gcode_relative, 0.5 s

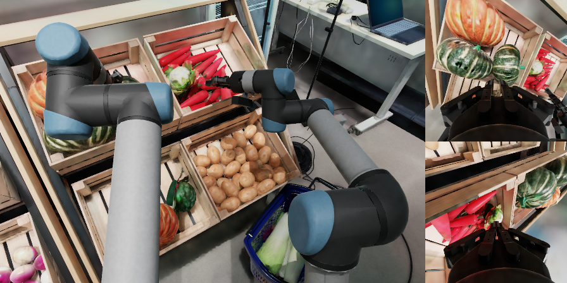R 733 216 919, 43 83 -36, -59 56 58, 1. L 489 477 1015, 54 15 -83, 70 -62 35, 16. Camera -70 142 1459, 69 6 -73, 8 -100 0

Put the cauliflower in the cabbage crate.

T1 G91 G1 X-0.8 Y0.6 Z0.0 A0.0 B0.0 C0.0 S0.0
T2 G91 G1 X69.6 Y-23.3 Z3.7 A5.4 B1.8 C-8.6 S16.0
